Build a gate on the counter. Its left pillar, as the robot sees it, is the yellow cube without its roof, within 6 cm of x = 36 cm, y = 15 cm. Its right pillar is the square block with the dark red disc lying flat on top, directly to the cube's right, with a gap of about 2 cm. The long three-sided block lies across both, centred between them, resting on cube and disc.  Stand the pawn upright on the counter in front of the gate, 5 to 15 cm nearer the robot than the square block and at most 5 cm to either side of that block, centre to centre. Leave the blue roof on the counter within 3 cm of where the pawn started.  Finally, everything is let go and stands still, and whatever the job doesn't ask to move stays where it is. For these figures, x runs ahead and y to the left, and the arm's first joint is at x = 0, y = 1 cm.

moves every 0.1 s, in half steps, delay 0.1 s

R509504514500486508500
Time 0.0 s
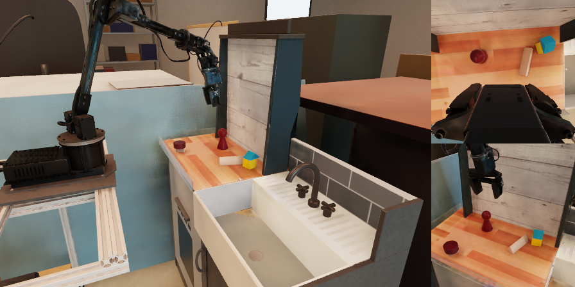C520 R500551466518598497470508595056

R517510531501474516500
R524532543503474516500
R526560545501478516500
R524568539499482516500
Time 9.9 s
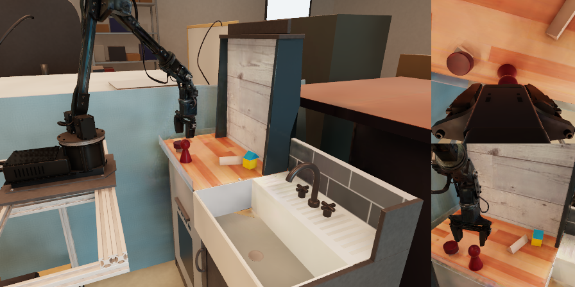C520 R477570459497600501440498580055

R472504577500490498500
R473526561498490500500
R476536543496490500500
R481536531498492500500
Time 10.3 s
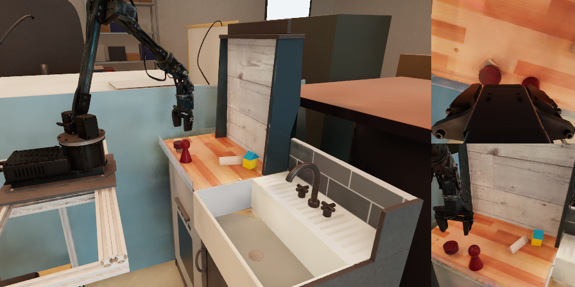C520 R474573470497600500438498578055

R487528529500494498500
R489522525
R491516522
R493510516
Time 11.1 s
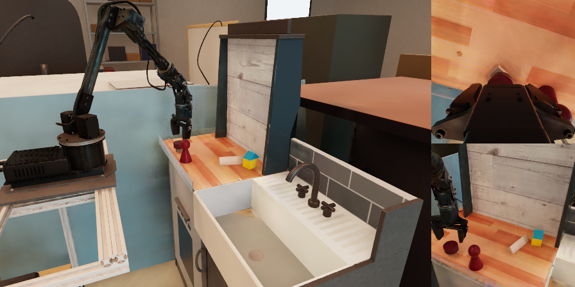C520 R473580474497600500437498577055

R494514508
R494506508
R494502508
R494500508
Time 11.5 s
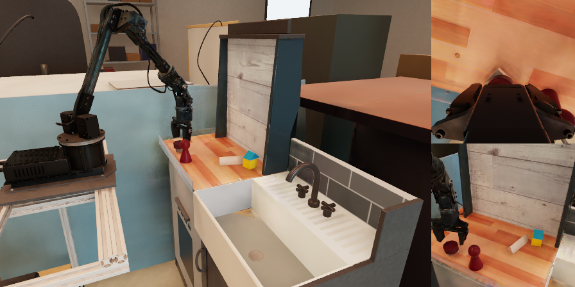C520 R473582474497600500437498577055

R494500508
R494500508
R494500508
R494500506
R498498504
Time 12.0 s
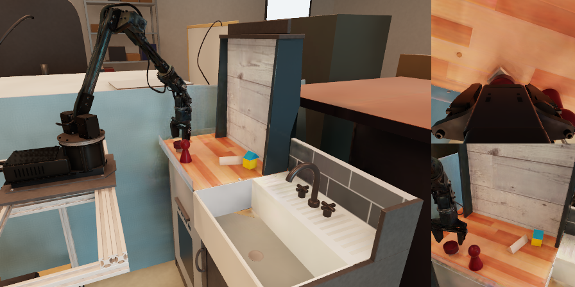C520 R472582475498600500436499577055

hold
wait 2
R502518502
R502534504502498498500
R498548500
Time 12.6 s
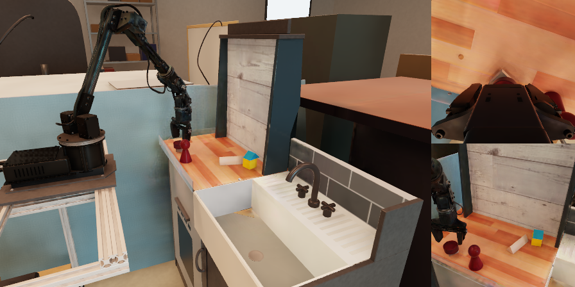C520 R473583476499600501436498576055

R496548496
R496532494
R496518494
R498510498
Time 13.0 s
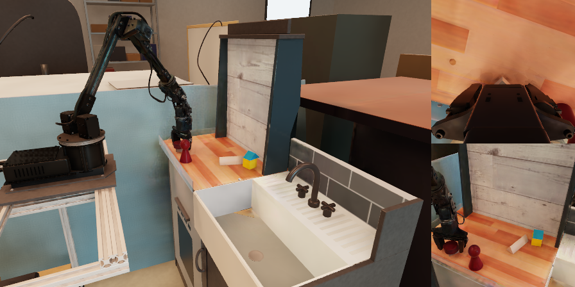C520 R473590476499600501435499576055

R500508496498500502460
R500504496498500502460
R498502498500500502460
R500502498500502502461
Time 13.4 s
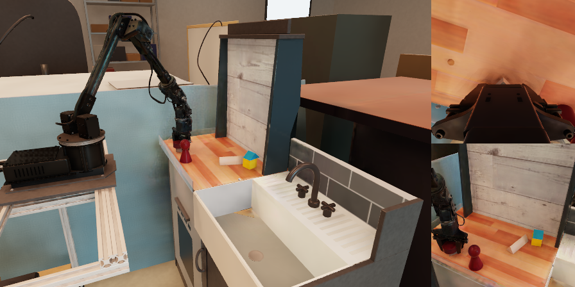C520 R472591476499600501435499576040

R498502498500502502461
R500500498500502500461
R500488498
R500478500
R500462500
R498452498
R500466500
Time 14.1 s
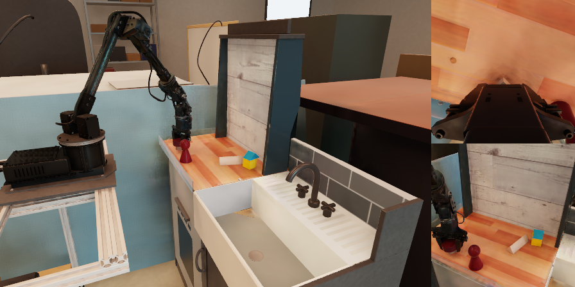C520 R472587476499600501435499576040

R500484498
R498496494
R498496496
R498496496
R498496496
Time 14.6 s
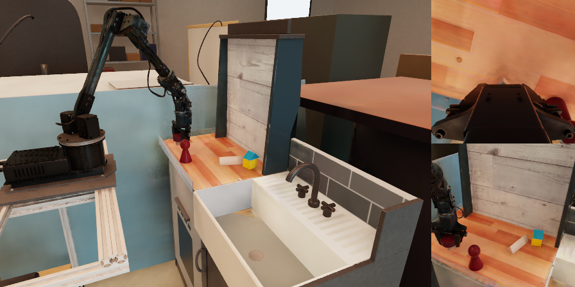C520 R472585476499600501435498576040

R500496498
hold
hold
hold
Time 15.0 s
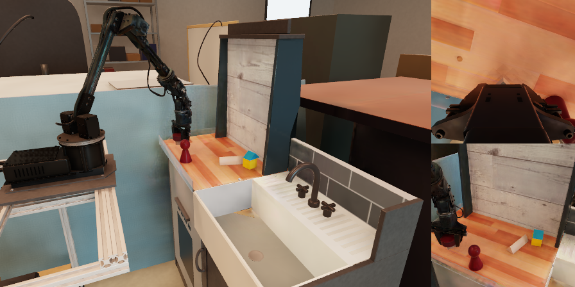C520 R472585476499600501435498576040

hold
R514490491500486500490
R527478487500472502490
R549484478500472500490
R571494467502478500490
R565500469502488500490
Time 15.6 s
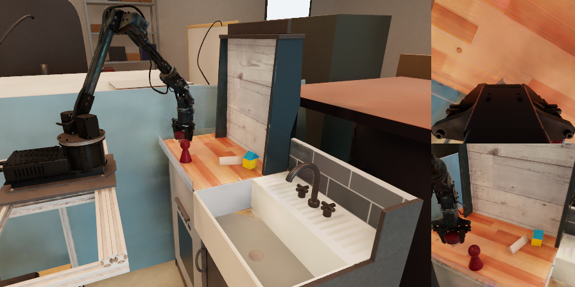C520 R476582474498600500420499561040

R566508465500490500490
R568514463500484500490
R566518463500486500490
R556524465500490502490
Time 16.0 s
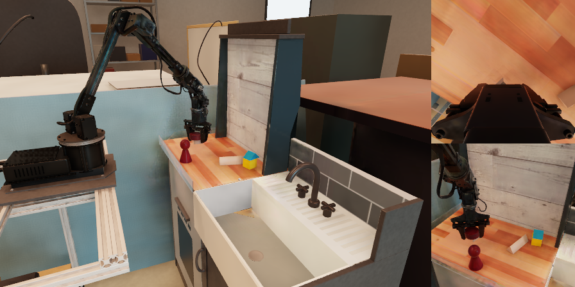C520 R489583468500600501412499548040

R545528472500490502490
R535528476500492502490
R529524481500496500490
R525518485502496500490
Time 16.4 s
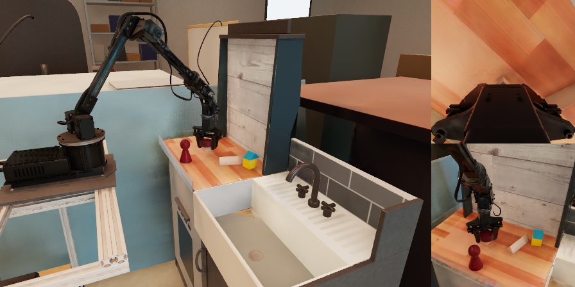C520 R495587464498600500409499540040

R521516487
R520514489502500500490
R514518493
R512520497
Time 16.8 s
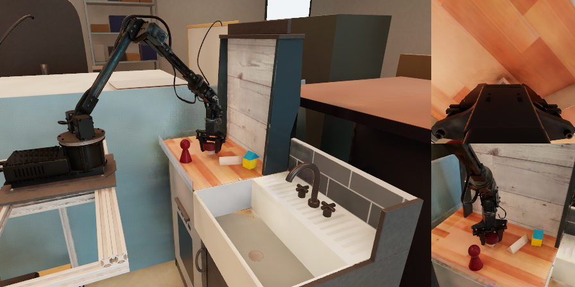C520 R497589463498600499407498537040

R510522498
R508516498
R508510498
R508506498
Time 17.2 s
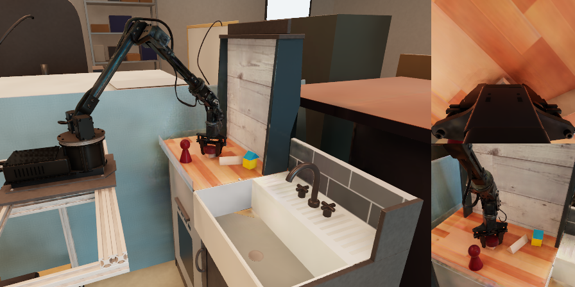C520 R497591463497600499407498537040

R508504498
R508504498
R508504498
R506504498
R504502498
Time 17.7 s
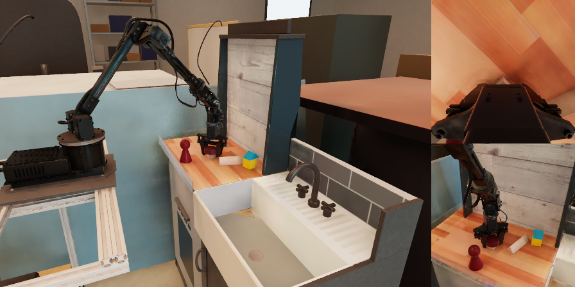C520 R498591462498600500408498538040

hold
hold
hold
R500500500498498500515
R500500500500498500515
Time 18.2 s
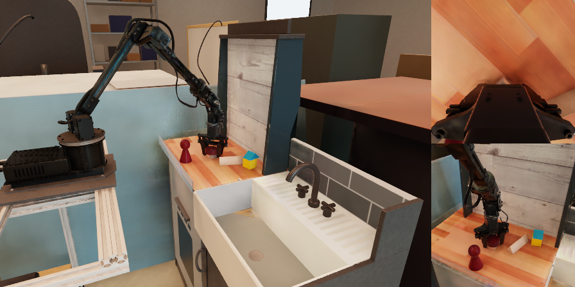C520 R498591463498600500408498538040

R500500500500500500514
hold
hold
hold
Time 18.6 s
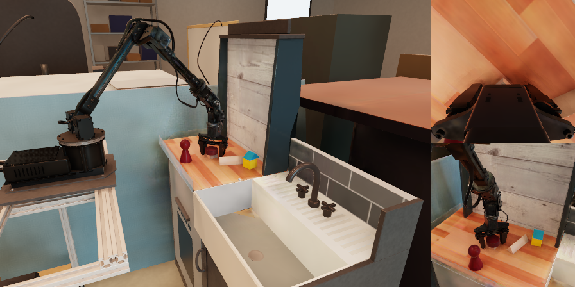C520 R498591463498600500407498538054

hold
R500468500
R500438500
R508414494498514500500
R520400489500528498500
R541422476502532498500
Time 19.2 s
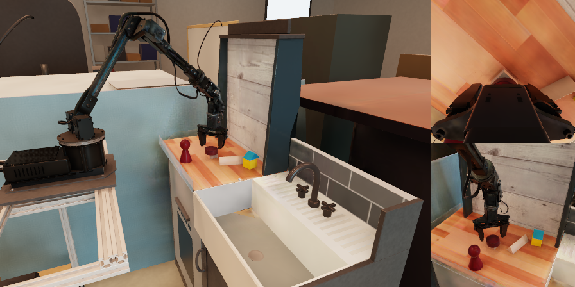C520 R499579462496600500411497546054

R556450463502528498500
R558468457500526500500
R560482455498526500500
R562496451498526500500
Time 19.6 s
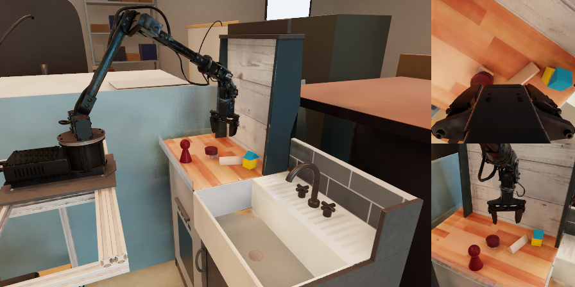C520 R510570456499600502421498561054

R560506451498526502500
R534508464496518502500
R529514471496516502500
R529518475498514502500
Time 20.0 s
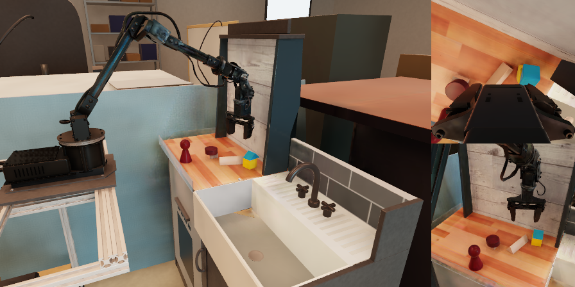C520 R519571450499600502430498571054

R529520475498514502500
R523520473496514502500
R519516477496512502500
R515512483498508502500
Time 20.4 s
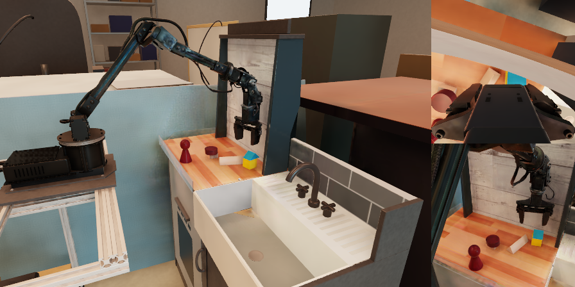C520 R524575446500600502436498577054

R507508488498504504500
R500510492
R498514496
R498516498
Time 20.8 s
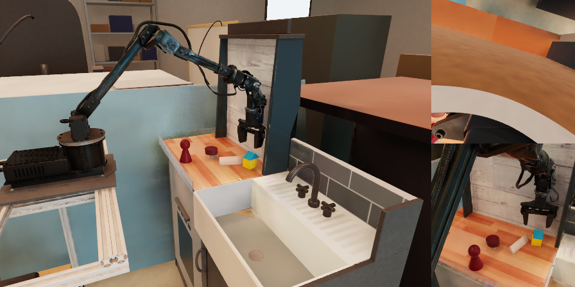C520 R526576445499600502438498578054

R496518498
R498514498
R498508500
hold
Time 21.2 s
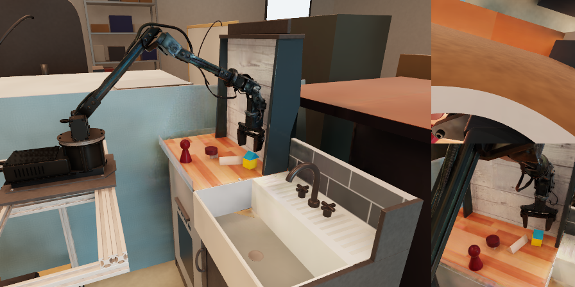C520 R525578445498600501438497578054

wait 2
R498512502
R494524504498498500500
R492528506
R490530506498496502500
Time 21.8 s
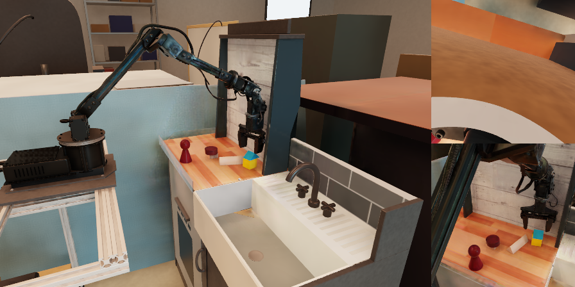C520 R526580445499600502438498578054

R490522506
R492516504
R494508502498498502460
R496504504498498502460
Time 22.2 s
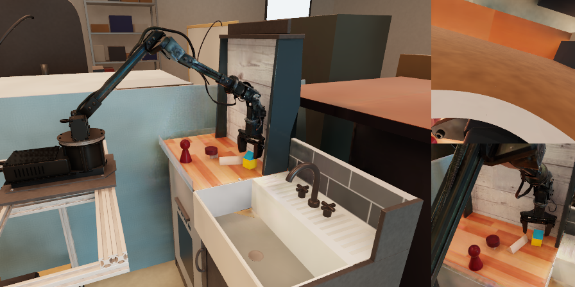C520 R526584445499600502438498579042

R494504504498498502460
R494502504498498500473
R494504504498498502473
R496502504500498500473
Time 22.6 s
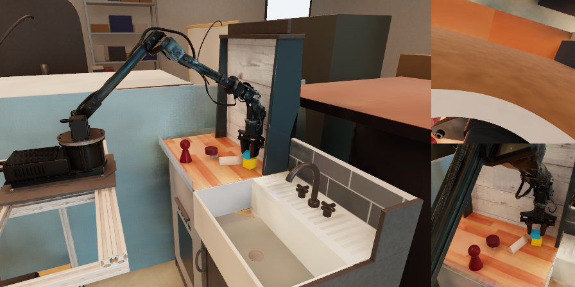C520 R526584445498600501438498579028

R496490502
R498478502
R498464502
R496454502
R500462502
R500480502
R498492502
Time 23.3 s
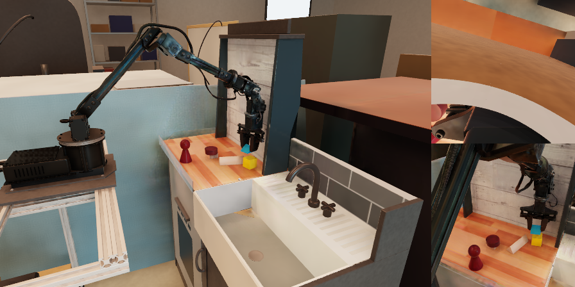C520 R525579445498600501438498579028

R498492502
R498494502
R498494502
R498494502
R498496502
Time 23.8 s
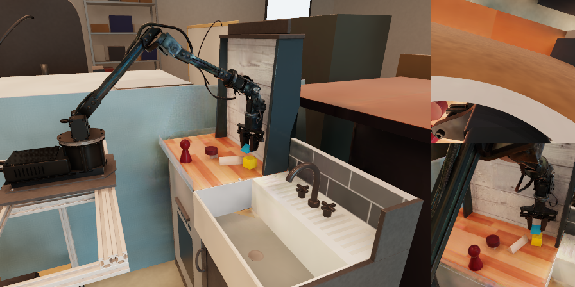C520 R525579444498600501438498579028

hold
hold
hold
R493492516498516500490
R485484531498532500490
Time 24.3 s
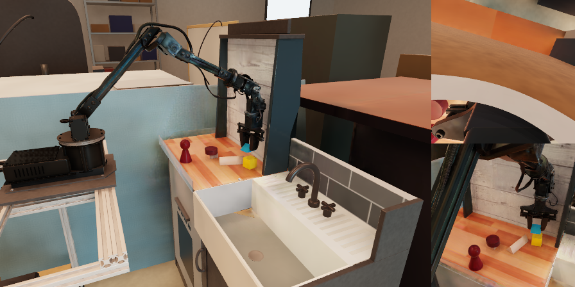C520 R524578444497600500443498582028

R474492553500532500490
R469502569502528498490
R473508561502520498490
R471514563502520500490
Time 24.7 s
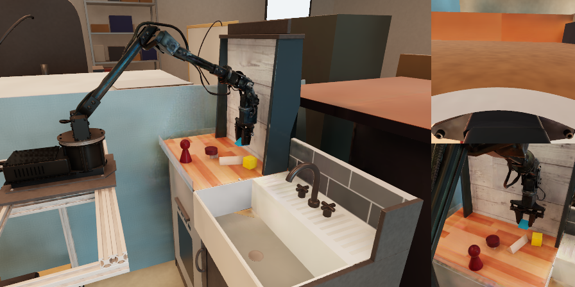C520 R519577455497600500462499592028

R471520567500524500490
R471522565502522500490
R469526567502520498490
R467528570502524498490
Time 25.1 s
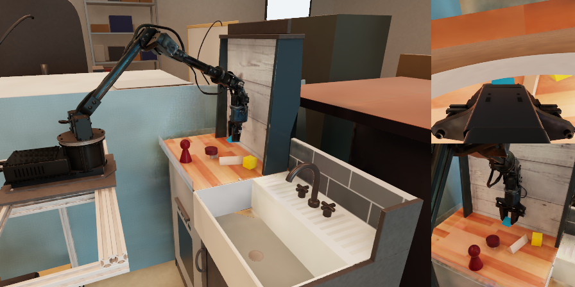C520 R514579465497600500481499598028

R473526565502522498490
R477530557502518498490
R482534543502516500490
R486532535502512500490
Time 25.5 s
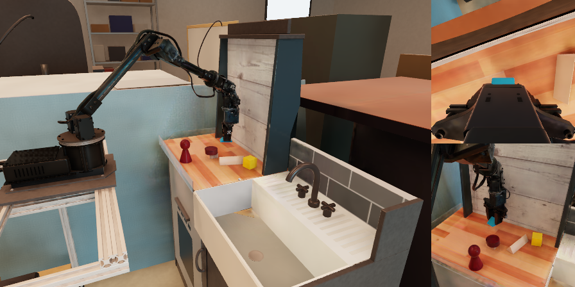C520 R509584475498600500496499600028

R489528527502510498490
R493522524502510498490
R495518520502508498490
R495516518502506498490
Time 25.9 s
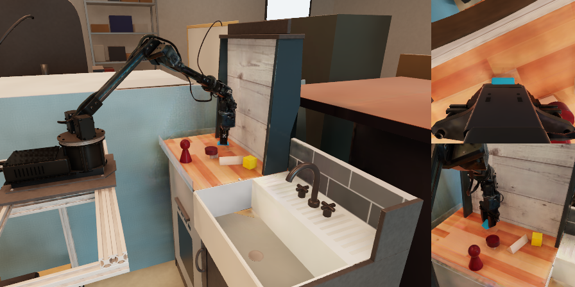C520 R507587479498600501503499600028

R498516510
R502518506
R502520504
R504518504
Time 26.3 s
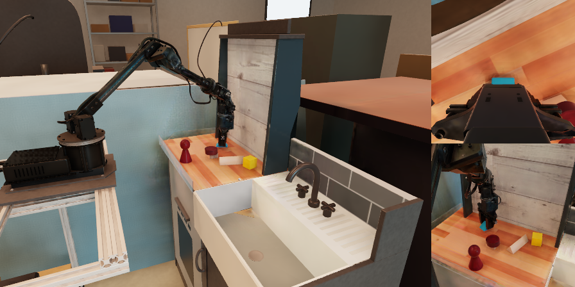C520 R507590480498600501505500600028

R504510504
R504508504
R504506504
R504504504
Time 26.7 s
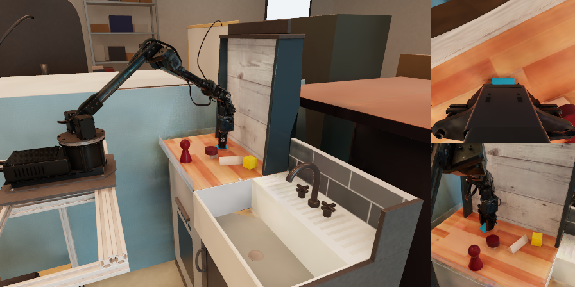C520 R507591480498600501505500600028

R504504504
R502504504
R502504502
hold
hold
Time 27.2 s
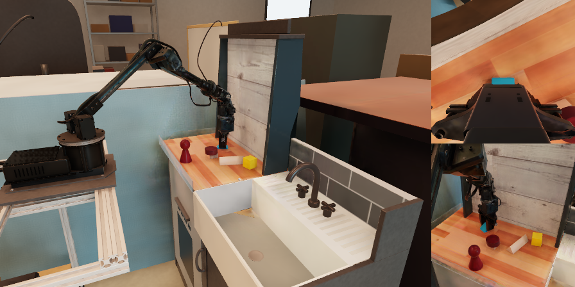C520 R507591480499600501505499600028

hold
R500500500500500500515
R500500500500500500515
R500500500500500500513
hold
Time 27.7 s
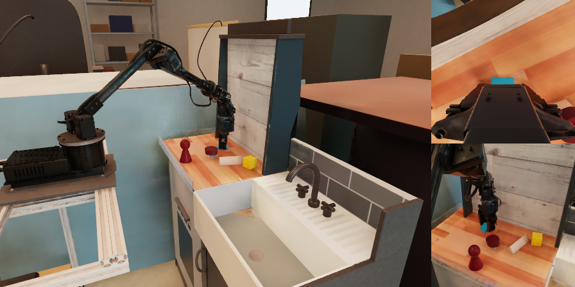C520 R507591480499600501505499600041

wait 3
R500472500
R502442498
R503432484500516502515
R507422472502534500515
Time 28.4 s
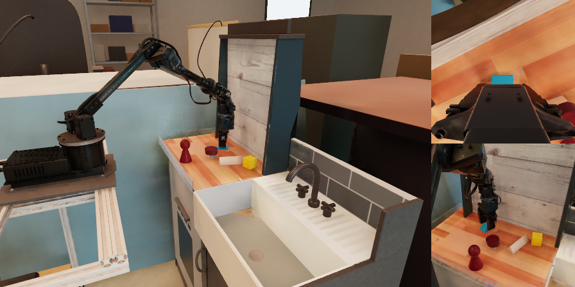C520 R507587481499600501506499600044

R512438447500538500509
R513458427500538502500
R517474433500530504500
R525484429500530502500
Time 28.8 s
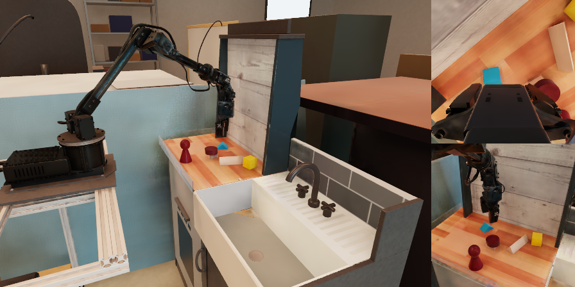C520 R508577472499600502529499596055

R528490423500536500500
R521492435500530502500
R529494433502532502500
R535498426502536500500
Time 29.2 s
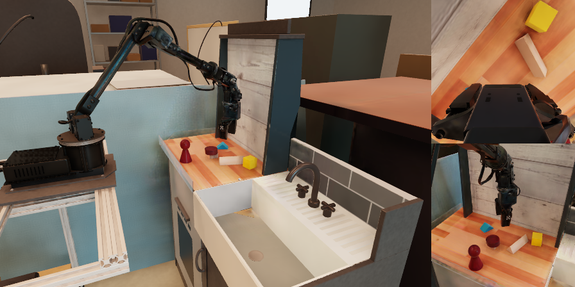C520 R511576462499600501546499589055

R529498437500530500500
R535500434500532500500
R539502432500534502500
R533502438502530502500
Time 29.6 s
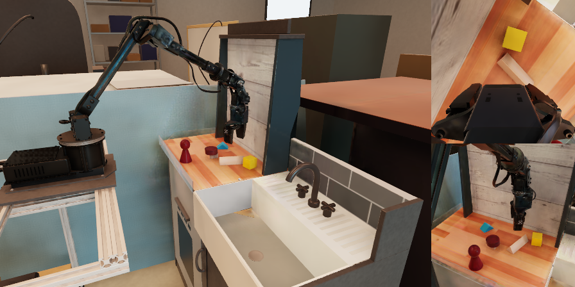C520 R516576452500600502562499578055

R529510445502528502500
R528516455500524500500
R524520463500522500500
R518518465500518502500
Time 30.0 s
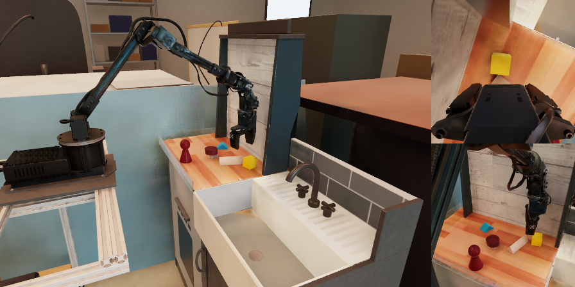C520 R520578446500600502572499569055

R517512469502516502500
R515506475502514500500
R511510481502510500500
R505514488
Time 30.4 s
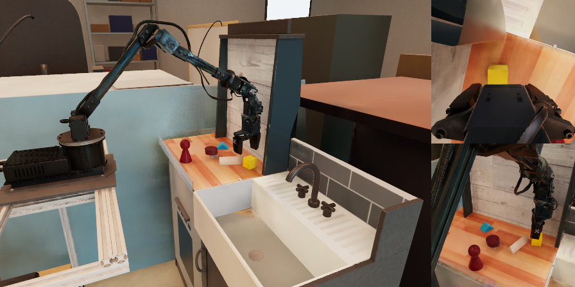C520 R523580442500600501577499563055

R504516490
R503516488
R501512488
R502506490
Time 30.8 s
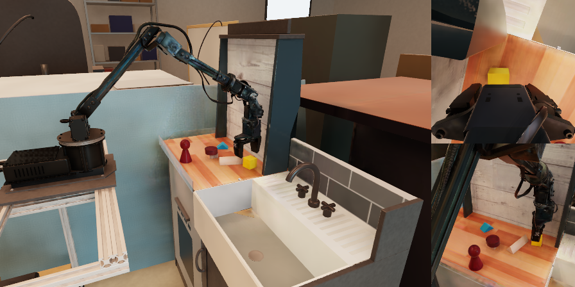C520 R523583442501600502577499563055

R502502490
R502502490
R502502490
R502502490
R502500492
R502500496
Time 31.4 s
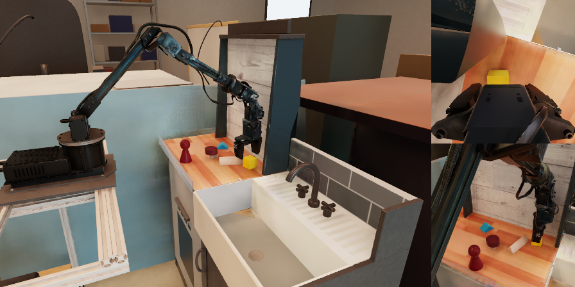C520 R524583441500600502578498562055

hold
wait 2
R500508496498498500500
R502514494
R502518494
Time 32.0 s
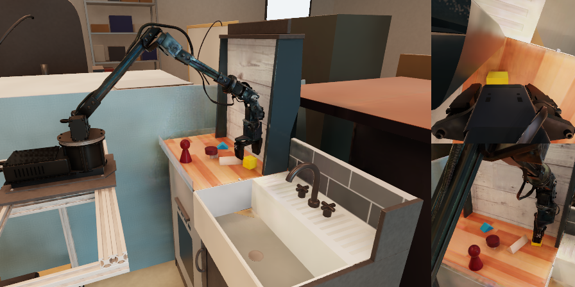C520 R524584441501600502579498562055

R500520496
R502520498
R500524500
R500518498
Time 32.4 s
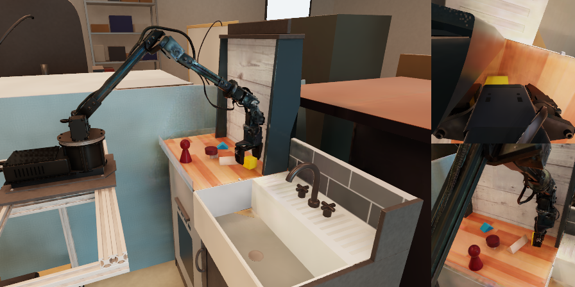C520 R524588441500600502579498561055

R500512498
R500504500498500500460
R500502500498500498460
R502500500498498498460
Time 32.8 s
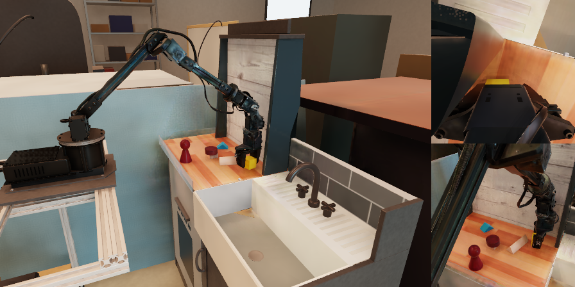C520 R524590441500600502579499561028

R502498502498498500473
R500498502498498500473
R500500500500498500473
R500490500
R498478500
R500458500
R500444502
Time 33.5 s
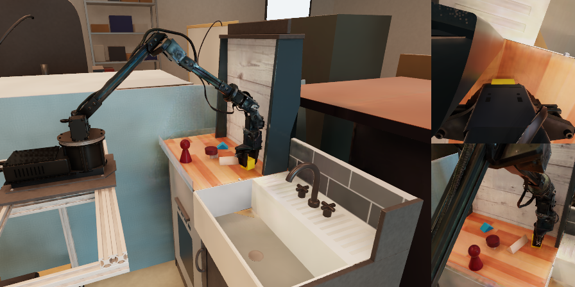C520 R523588440499600502579500561028

R502454502
R502476502
R500490500
R500492500
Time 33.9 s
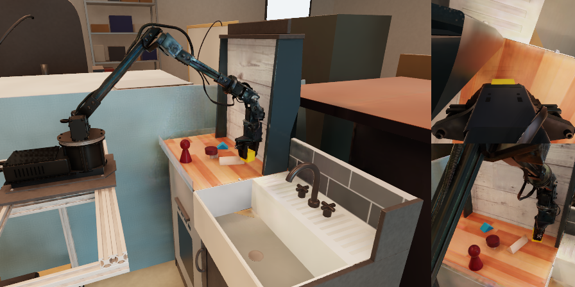C520 R524584441500600502579499561028

R500492500
R500492500
R502492500
R502494500
R500496502
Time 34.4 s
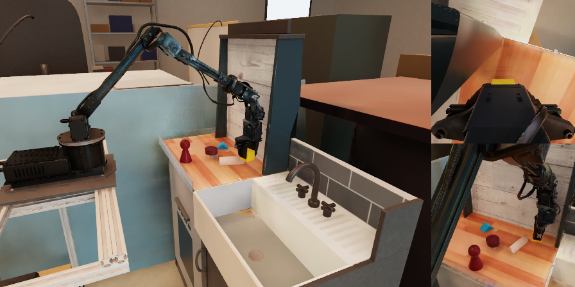C520 R523583441499600502579499561028

hold
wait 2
R488482511500506500490
R477468523498510500490
R462464540498508500490
